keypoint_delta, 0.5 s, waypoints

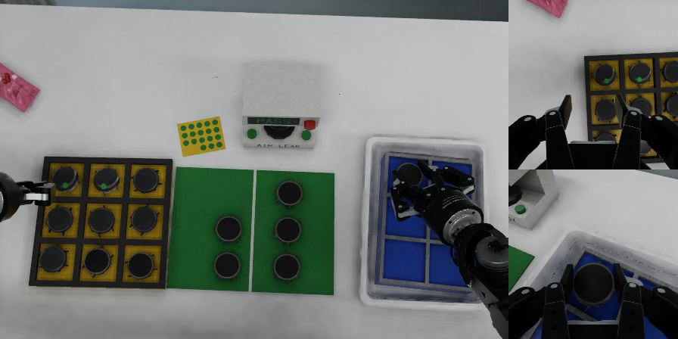R 265 1025 299, -28 64 71, 93 1 36, 45. L -367 975 261, 3 93 37, 100 0 -7, 57. Camera 1101, 0 96 28, 100 0 0

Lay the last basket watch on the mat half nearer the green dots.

R411475468484499477440498484 L500500500500500500500500500
